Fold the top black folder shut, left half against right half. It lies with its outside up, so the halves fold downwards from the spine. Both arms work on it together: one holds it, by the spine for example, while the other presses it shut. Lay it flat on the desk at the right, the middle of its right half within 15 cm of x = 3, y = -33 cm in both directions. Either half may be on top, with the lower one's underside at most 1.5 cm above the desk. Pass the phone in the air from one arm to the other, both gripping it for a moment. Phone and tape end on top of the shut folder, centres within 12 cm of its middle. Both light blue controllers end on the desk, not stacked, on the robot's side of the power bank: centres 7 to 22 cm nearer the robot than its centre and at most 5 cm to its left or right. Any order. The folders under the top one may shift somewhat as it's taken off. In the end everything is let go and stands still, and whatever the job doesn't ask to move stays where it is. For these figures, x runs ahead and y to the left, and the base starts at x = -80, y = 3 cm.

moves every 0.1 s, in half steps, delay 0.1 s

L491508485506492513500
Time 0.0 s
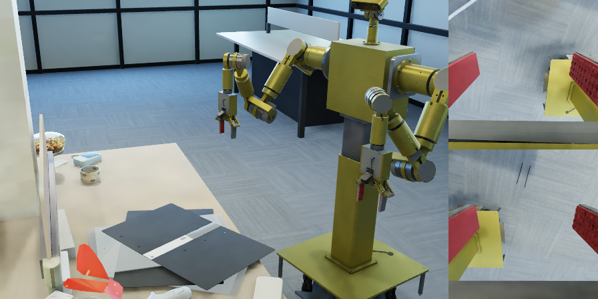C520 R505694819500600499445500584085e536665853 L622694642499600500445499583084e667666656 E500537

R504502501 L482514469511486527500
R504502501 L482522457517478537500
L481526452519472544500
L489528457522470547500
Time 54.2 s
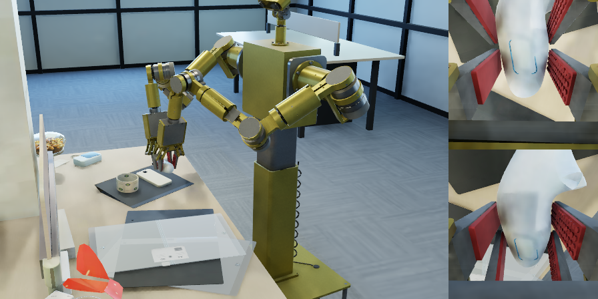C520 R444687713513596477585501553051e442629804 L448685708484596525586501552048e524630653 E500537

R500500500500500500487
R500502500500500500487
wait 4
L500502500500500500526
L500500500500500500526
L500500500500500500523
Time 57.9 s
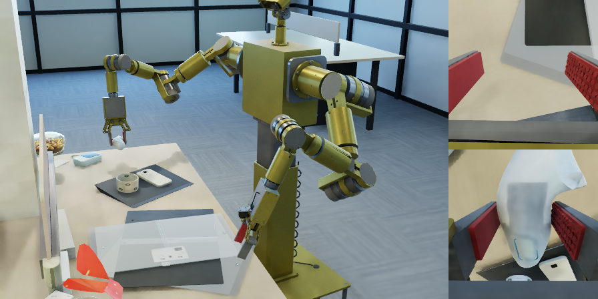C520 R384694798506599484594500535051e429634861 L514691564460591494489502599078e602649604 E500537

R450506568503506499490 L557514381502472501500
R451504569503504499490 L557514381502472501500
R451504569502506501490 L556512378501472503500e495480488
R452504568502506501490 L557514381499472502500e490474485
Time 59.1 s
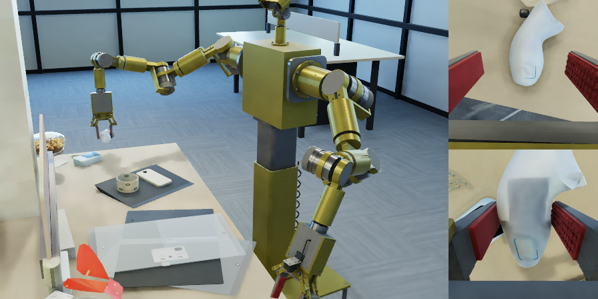C520 R364696826504599487596500528051e427626867 L538697512463590479450500587078e602636597 E500537

hold
R499518497 L499512502500508500500
R500538496 L499522502502516501500
R502550496 L499536502502520501500
R499556497 L497544501499522502500
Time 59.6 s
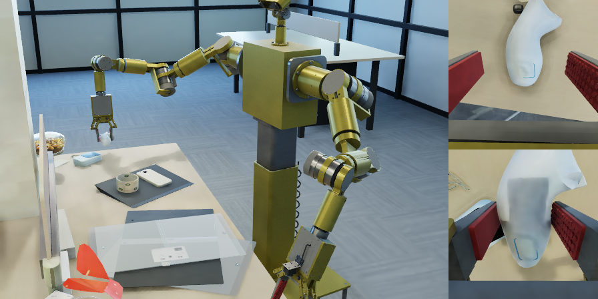C520 R364701825504599487596500528051e428628867 L538701513461591482458500591078e602635597 E500537

R501552498 L498552499500512500500
R503546499 L500556500502504501500
R502534501 L499548502
R503524499 L499538502
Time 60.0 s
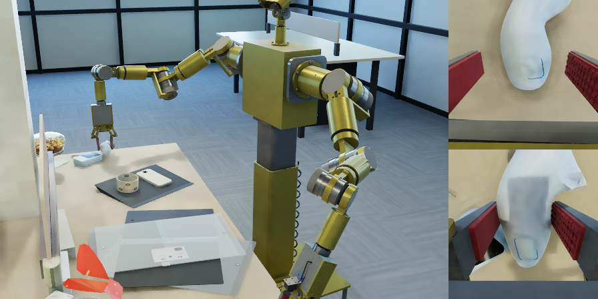C520 R363711825504599486596500528051e429632866 L538711512459590485465500594078e600635596 E500537

R501512498 L499520502
R500504500 L499506502
hold
hold
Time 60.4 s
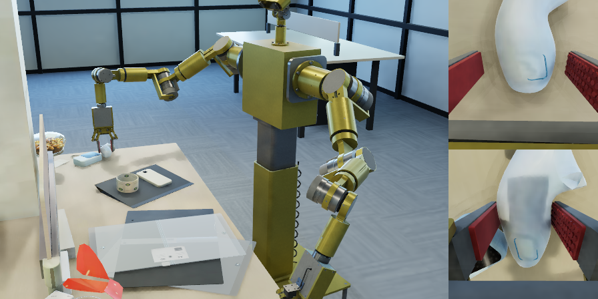C520 R364713825504599487596500528051e429633866 L538714512459590485465499594078e599635597 E500537

hold
R500502500500500500515 L500500500500500500461
R500502500500500500515 L500500500500500500461
R500500500500500500514 L500500500500500500468
R500500500500500500506 L500500500500500500485
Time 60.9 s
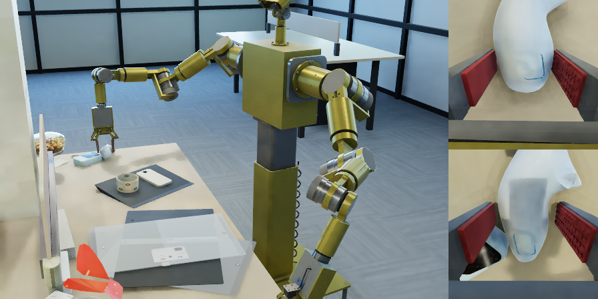C520 R364713825504599487596500528061e429633866 L538714512459590485465499594056e599635597 E500537

L500502500500500500485
L500502500500500500485
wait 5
R500488500 L500480500
R500474500 L500462500
R501454498 L490452519498504499490
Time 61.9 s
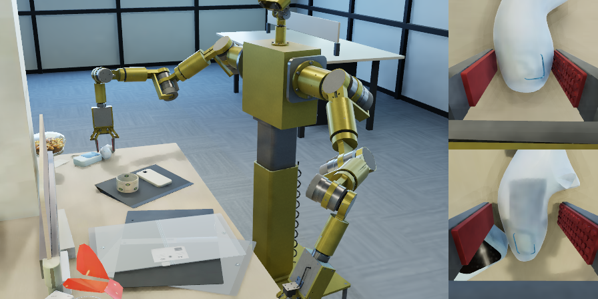C520 R364712825504599487596500528064e429632866 L537713513459590486466499594056e599636597 E500537

R502438496 L483448536498506499490
R510442481 L473460563499512497490
R520450467499498502500 L464468580499516497490
R530460457498496499500 L454482602499520497490
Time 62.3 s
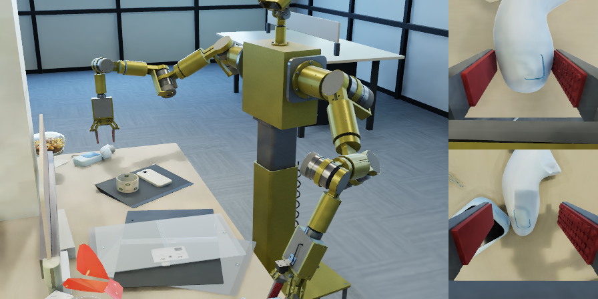C520 R365700823504599487596500528064e428629866 L533702523459591488472500596056e603639599 E500537

R534464450 L446490618499522497490
R542472439497496501500 L444492625498524499490
R549478431497494501500 L444492625498524499490
R554484429496494498505 L444494626499524497490
